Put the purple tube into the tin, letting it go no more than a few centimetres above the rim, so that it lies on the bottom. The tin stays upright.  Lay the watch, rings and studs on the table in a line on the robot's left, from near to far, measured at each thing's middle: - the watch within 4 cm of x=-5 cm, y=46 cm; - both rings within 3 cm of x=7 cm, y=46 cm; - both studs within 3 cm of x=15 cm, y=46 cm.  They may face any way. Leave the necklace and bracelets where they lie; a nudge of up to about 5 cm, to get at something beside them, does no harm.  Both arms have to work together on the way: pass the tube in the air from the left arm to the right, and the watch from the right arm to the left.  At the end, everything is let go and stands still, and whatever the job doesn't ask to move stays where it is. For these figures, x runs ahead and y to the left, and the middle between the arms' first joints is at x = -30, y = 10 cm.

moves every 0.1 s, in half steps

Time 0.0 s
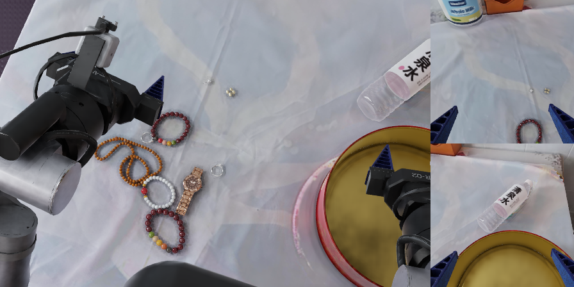C572 R574721318514557581599498484104e551718215 L470721353536556574589502455103e425719255

L490510495489494493500
L481520487479488486500
L465532482466478477488e475494514
L456542474456470472488e466492519
L446546475454466475485
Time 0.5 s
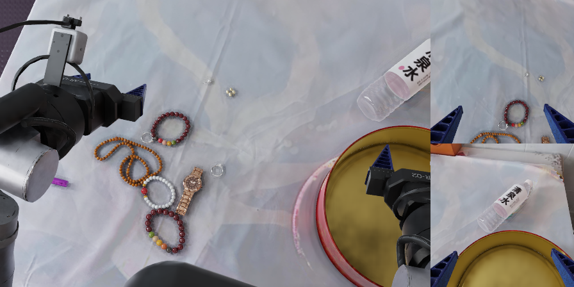C572 R574721318514557581599498484104e551718215 L462729348535569563594475475090e422718258

L452544473454466475491
L452544473452464475488e478492517
L452546473453460477492e466488519
L447548473453460483488
L451546471453460483491
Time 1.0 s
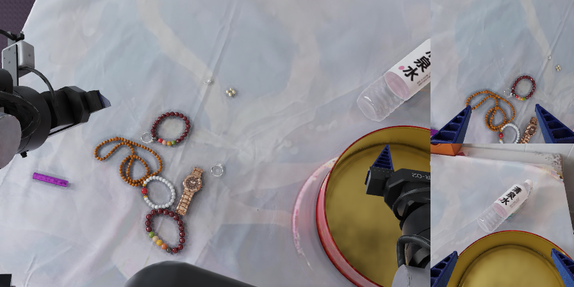C572 R574721318514557581599498484104e551718215 L450741340532585541586456524071e418716262

L452544473455456485487
L453546471454454487492e440480510
L448548468453456492488e426472511
L448550468455456495492
L452550469455454497487
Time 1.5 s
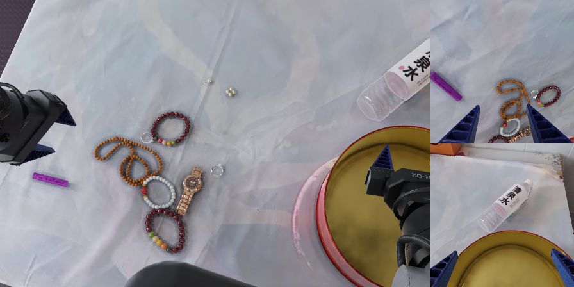C572 R574721318514557581599498484104e551718215 L438752333529594517561468573052e407712265

L454548468454454500491e454474514
L452546469457456503488e457472516
L452546469459456504492
L468534477470468503493
L479520486480480502500e478482509
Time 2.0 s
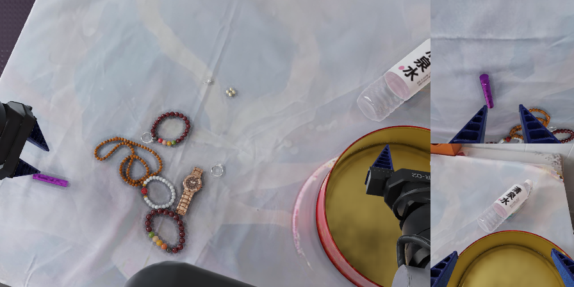C572 R574721318514557581599498484104e551718215 L428762326525597495530497595037e401707269

L492508494492492500500e478484505
L494504495
L501502496
hold
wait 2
L500512485
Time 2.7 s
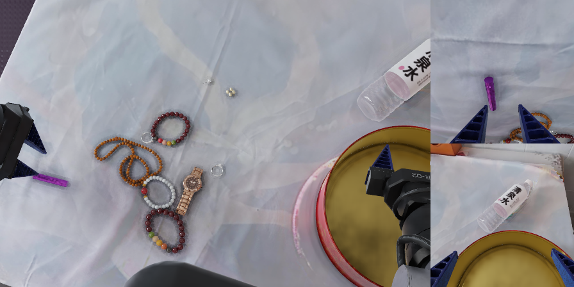C572 R574721318514557581599498484104e551718215 L427763325525597493528499596036e398705269

L500520475500498500500
L499522471
L499514484e469482487
L498514494e463474497
L492518496
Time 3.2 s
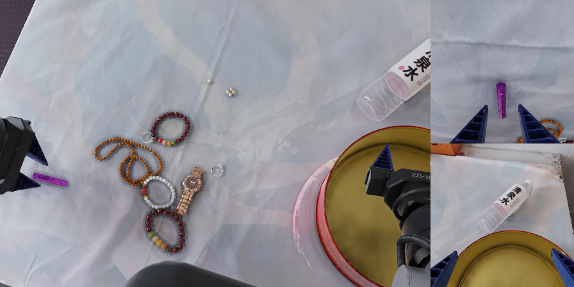C572 R574721318514557581599498484104e551718215 L427767322525597494527499596036e393703264

L499520496
L499516498
L500514500e479480507
L500514500e473476508
L492516496
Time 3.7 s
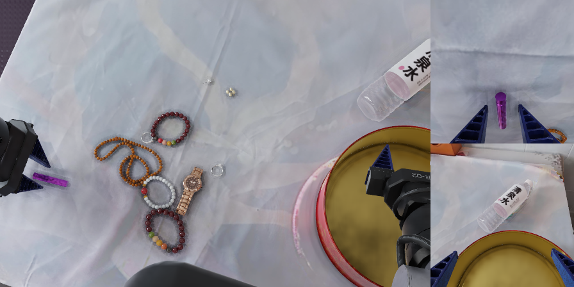C572 R574721318514557581599498484104e551718215 L427771322525597494527499596036e390701265

L499512496
L497504499498500501464
L497504499498500501464
L498504501501500502478
L500504500501500502490
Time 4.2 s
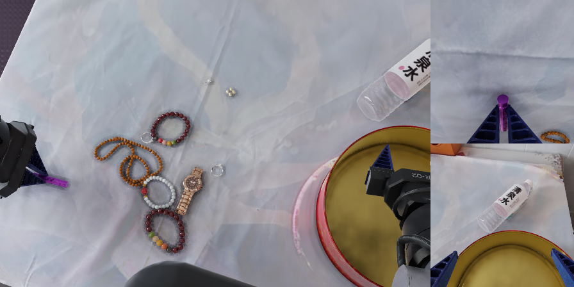C572 R574721318514557581599498484104e551718215 L427771321525597493527500596010e390701265

L500504500501500502490
L500504500500500500490
L500504500
L499504498
L499504498
L500504500
L500504500
L497504499
L499504498
L500504500
R498506492486498502494 L500484500
R495512485472498505494 L499466498
R491512478453498511485e580462588 L515434500
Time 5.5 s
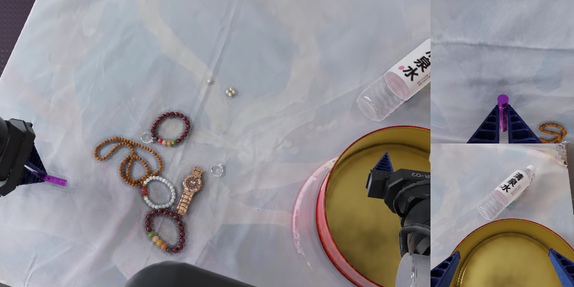C572 R573723314511569571599499485096e557714222 L428767321525597492527501596010e390700266

R483518472438498515488e688398577 L533414498e473464521
R479516473438504517482 L575428497501502497490e485470532
R479526460430512518488e658330570 L602456491
R471522467433524521484e577360585 L624470486501506496490
R462514480444534522489 L624472488501506496490
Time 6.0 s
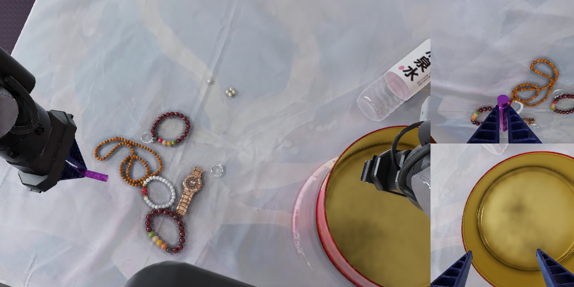C572 R564728307497597523595510471069e590684241 L450753319527596492527501596010e392698274

R448512487454544521487 L626474488499506496490e541498558
R441508491461552516492 L624476488501506496490e544490561
R434508498469556514490 L622476489501506497490
R435508500473560513493 L626476488501504496490
R433508500479562513491 L626474488
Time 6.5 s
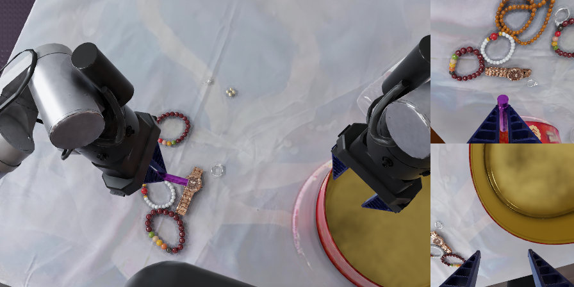C572 R547730305486599497565507425053e584678254 L483747315530595491529500596010e408699287

R435506501485564511494e489500512 L624476486499504498490e577484558
R435506506489564512493e500500500 L620476488499504496490e574474556
R440508508492564509495 L613478492
R437508507495564510493 L582486493499504498490
R438506509497564511495 L553490496
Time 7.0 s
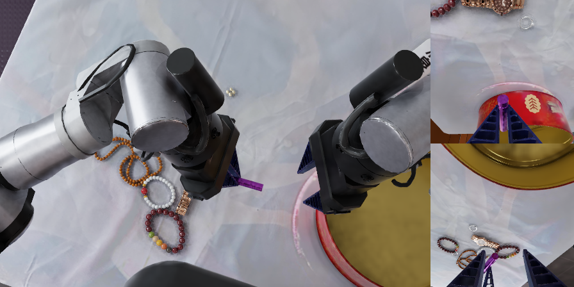C572 R531732307475597501508503400042e582682254 L509742312532594489531501595010e426696297

R440504510498562513494e509514481 L523496501e508478518
R442504510498558515500e510510480 L509498501e489476518
R463506503497540511500 L495502506
R475506500498524507500
R488502502499512503500
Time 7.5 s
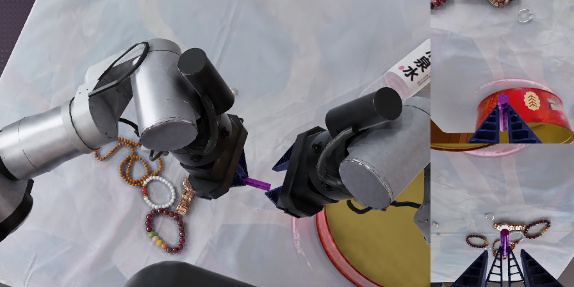C572 R520733309468594510469500405038e583685250 L511741312532594489532501595010e427693300

R494498500 Le493492504
Le493492504
hold
hold
hold
R495512504
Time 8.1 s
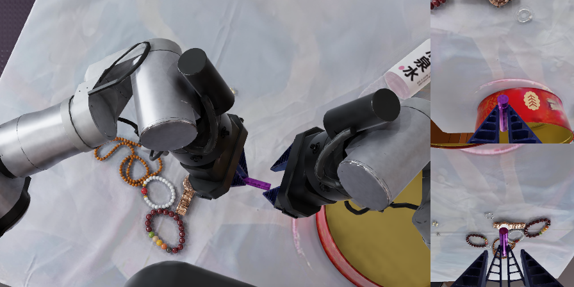C572 R520733309468594511468500405038e582686250 L511741312532594489532501595010e427692300

R491524505
R492528500
R494524500
R494518502
R496516501
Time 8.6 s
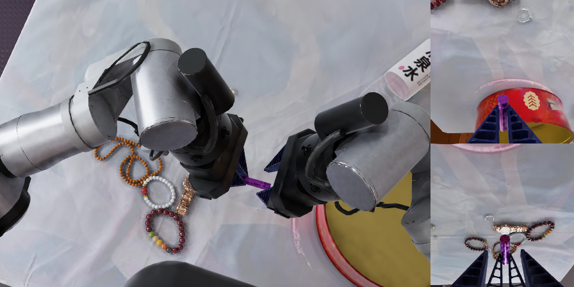C572 R518738310468594511468500405038e581688250 L511741312532594489532501595010e427692300

R496514501
R496516499
R496514499e503500497
R497512499e505498496
R500506500500500500462
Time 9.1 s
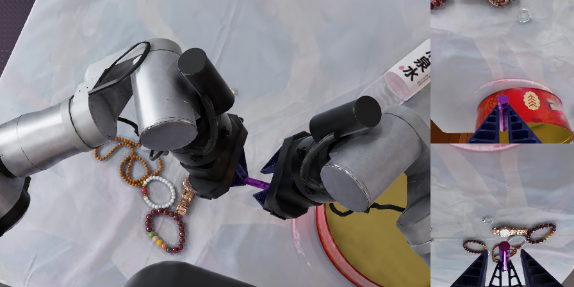C572 R517741310468594511468500405030e580688250 L511741312532594489532501595010e427692300

R500504500500500500462
R502502499500502500477
R502502499500502500490
R503502501500500500490
R503502501500500500490
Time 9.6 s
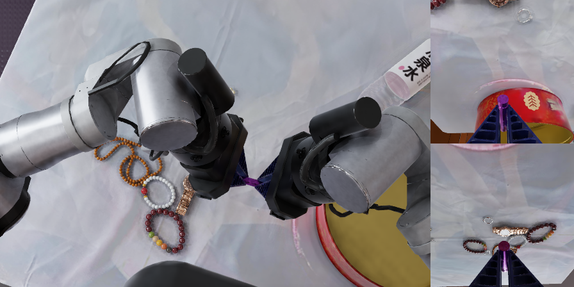C572 R517741310468594511468500405010e580688250 L511741312532594489532501595010e427692300

hold
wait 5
L500498500500500500534
L499498498500500500534
L492480502500500500526
L483464505500500500507
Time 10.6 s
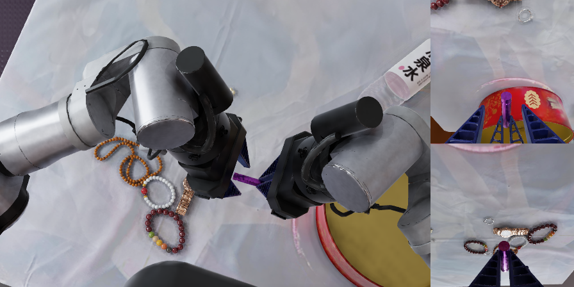C572 R517741311468594511468500405010e581688250 L510739312532594488532501595043e425691301

R522498497501492496490 L454454519e455462516
R546496494501484491490 L426454525e431454515
R583492491502476487490 L406474536503498503500
R606488490503470484490 L399494532
R618488490501470483490 L390506530501500504500
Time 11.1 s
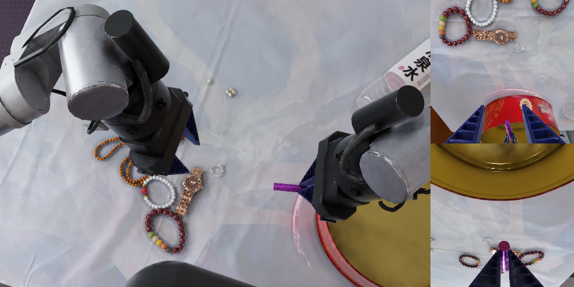C572 R536740308476597507489504401010e587682247 L488732319531595489532500595044e408682301

R614488489499468484490 L391504534
R613488492499468484490 L393504534501498502500e422462472
R615488491499468484490 L389504535e428458470
R608504489497470484490 L393506534501498504500
R599522488496472487490 L397506532
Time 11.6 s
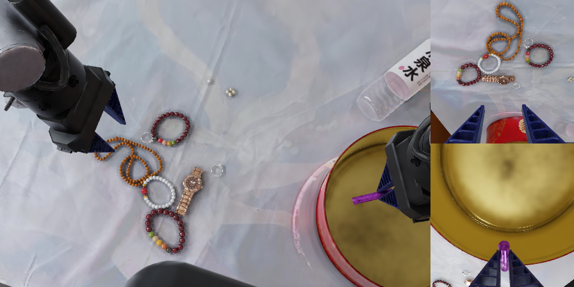C572 R564740305489599501521503402010e593674245 L461733328529595491533499594044e391675294

R570552490497480490490e507490496 L426502523
R549572495498490492490e499504498 L450502516499496503500
R521582493497494497490 L479502507
R507584496 L492502502
R499574496
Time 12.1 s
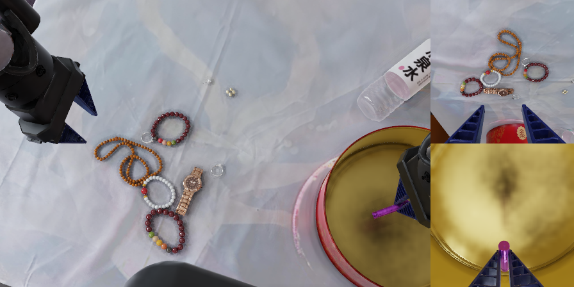C572 R573758305494600499529501404010e592677245 L453733331528596491531500595044e387672291

R499562496 Le496488501
R499542498 Le496486501
R499526498
R498510501
R497504499
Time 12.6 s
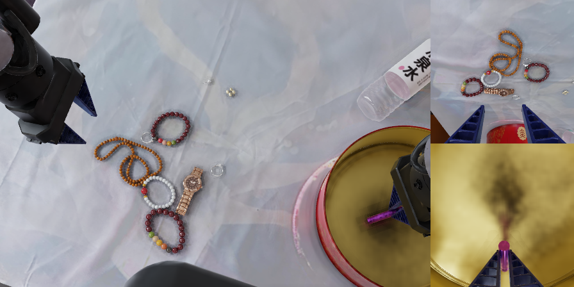C572 R573766304494600499528500404010e590681245 L452733331528596491531500595044e386671291

hold
hold
R498500501500500500520
R498498501500500500520
R498476501500500500515
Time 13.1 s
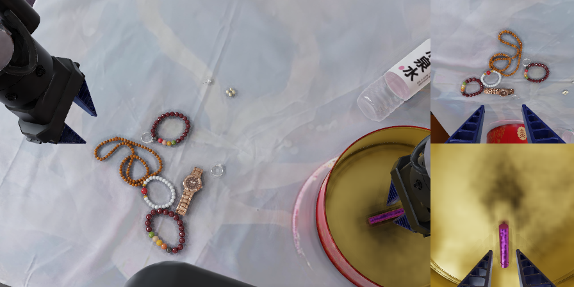C572 R573765304494600498528500404028e590680245 L452733331528596491531500595044e386670291

R498454501
R488418508502496499500
R474396510502492499500
R438404522508480498500
R409424524510470497500
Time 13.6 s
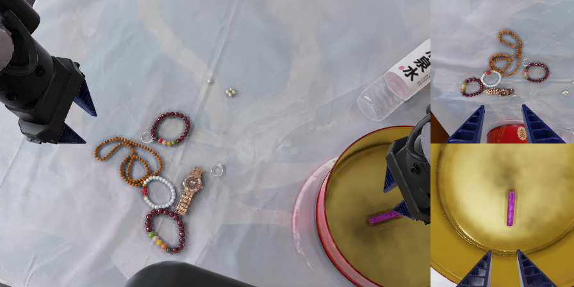C572 R565746306495600500537502407029e591674248 L452733331528596491531500595044e386670291

R381458527511460496500
R371484530510456493500
R364496528510454491500
R367496531510456491500
R367498531510456491500
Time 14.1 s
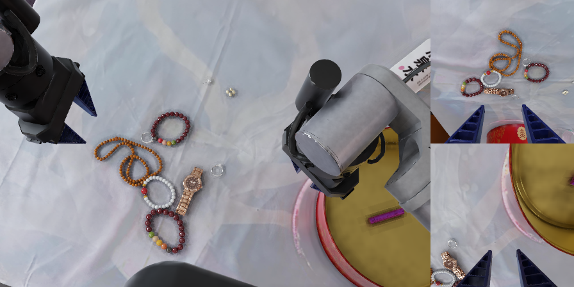C572 R531742314500600509570506429029e575674263 L452733331528596491531500595044e386670291

R369498531509456489500
R371500530507456489500e395478560
R371502530507458487500e387474552
R391528528507464487505
R403552524507468489505
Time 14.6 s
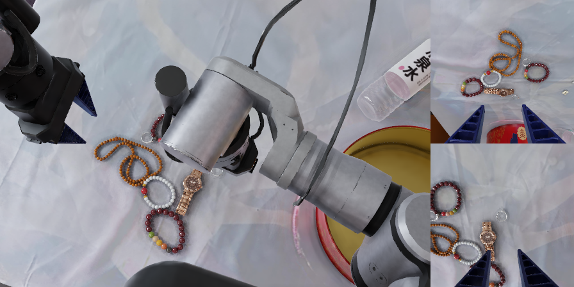C572 R499746322505598517592503460032e549672275 L452733331528596491531500595044e386670291

R444576515504482492500
R469586508501492496500
R496568501
R499530498e490498501 Le500500500
R503506501e502482508 Le500500500
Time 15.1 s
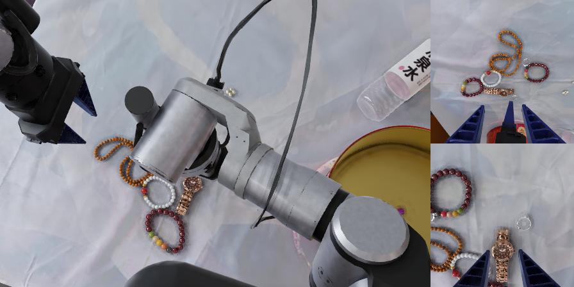C572 R493760323506598518594500466033e538676274 L452733331528596491531500595044e386670291

R503512503
R501512502
R499506498
hold
hold
Re503494501 Le500500500
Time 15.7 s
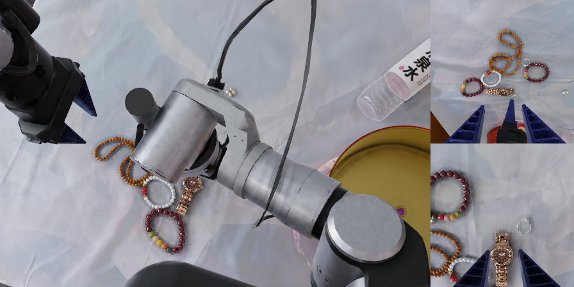C572 R493762323506598518594500466033e537675275 L452733331528596491531500595044e386670291

Re502488506 Le500500500
Re502484506 Le500500500
R501514502
R501514502
R501508497
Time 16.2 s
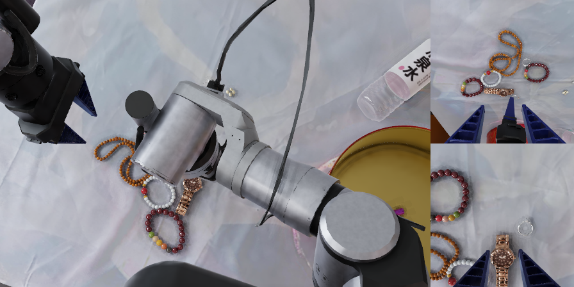C572 R493764324506598518594500466033e537674275 L452733331528596491531500595044e386670291

hold
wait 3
R498512501508504506500
R496522501514506510500
R496524495512504511500
R496518495506502506500
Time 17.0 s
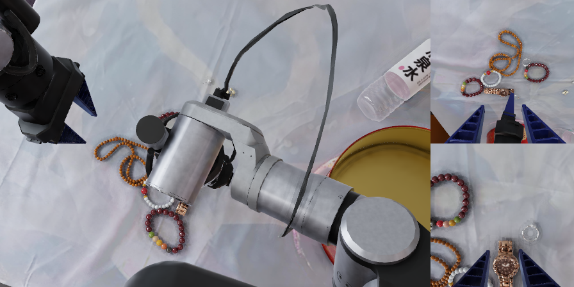C572 R492768324501597526593509463033e542676274 L452733331528596491531500595044e386670291

R499514496
R497512499
R500512500
R500514500
R500514500
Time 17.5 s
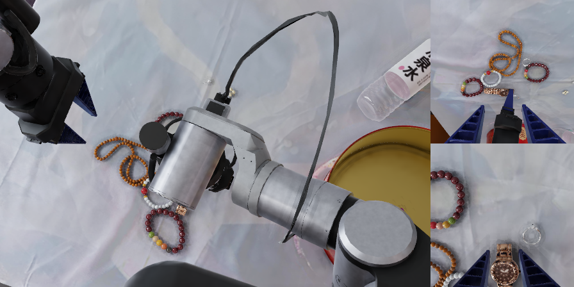C572 R492771324501596526592509463033e542678273 L452733331528596491531500595044e386670291

R499508498
R500502500499500498467
R500500500500500500467
R500500500500500500478
R500500500500500500478
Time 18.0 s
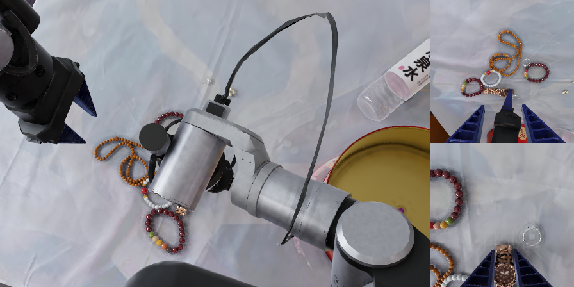C572 R492771324501597526592509463022e543678273 L452733331528596491531500595044e386670291

R500500500500500500478
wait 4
R500478500
R500458500
R509430495497520509490
R520414485495540518490
R534430481493552523490 L522498491
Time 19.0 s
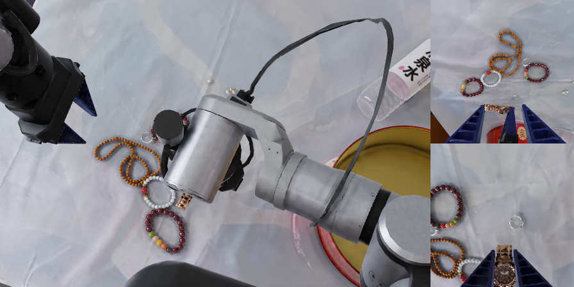C572 R496758322498597524582515444022e552674273 L453733330528596491531500595044e387671292

R533452473489558526490 L545498484
R539472471488562527490 L579496471503502501500
R538476473488562527490 L599496462
R537480472484564524490e560528458 L610494457501504502500
R537478472484564522490e555530455 L608494458
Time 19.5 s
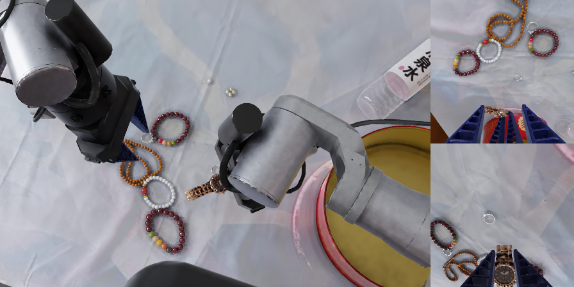C572 R507751315488598516532519407022e570676265 L475732323527596491530500595044e398676298

R538480473484564522490 L607494460
R542480474482564522490 L607494460503504501500
R540480473481560521490 L603494461
R538480475481558519490 L599494462501502502500
R526484483485540513490 L571498473e564488524
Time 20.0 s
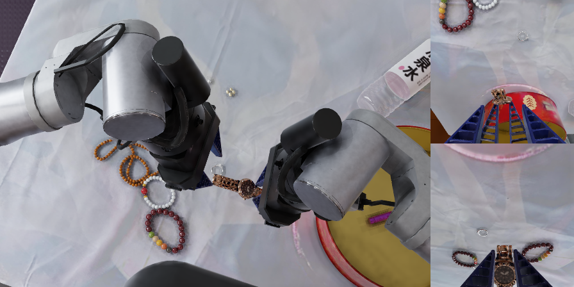C572 R517746308478597509476504403022e582680255 L501731313526596492531500595044e419680306

R518490490490526507490e512514477 L547498483e541480517
R505494494495512504490e503514489 L517500495
L506500498
hold
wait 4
L504514499
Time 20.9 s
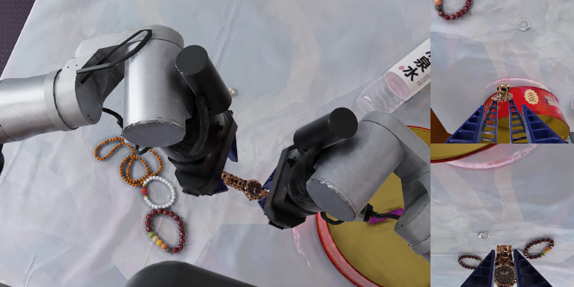C572 R518746307476597508468500405022e583681252 L505731312525596492531500595044e423678308

L507524496
L506526494
L505522496
L503518497
L503516497e503498501
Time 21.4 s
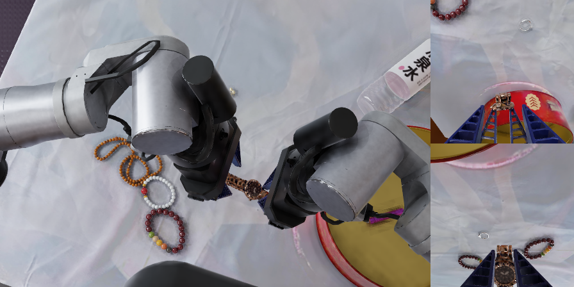C572 R518746307476597508468500405022e583681252 L507736311525596492531500595044e424680307

L504514499501500502500e503496503
L502512499
L504512499
L504510499
L501506497500500500460
